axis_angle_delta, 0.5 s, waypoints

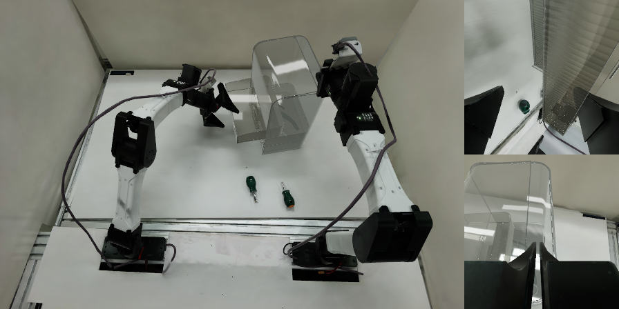R 449 -254 344, 96 20 -17, 21 -98 1, 4. L 460 19 114, 14 -78 -61, 13 -59 79, 88. Camera -130 -24 913, 47 2 -88, 3 -100 -1

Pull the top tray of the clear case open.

right position: -0.2 0.0 -1.0; rotation: 0.01 1.00 0.02 2.1; gripper: 0.4
left position: -1.3 4.9 0.4; rotation: 0.96 0.25 0.15 2.6; gripper: 8.8
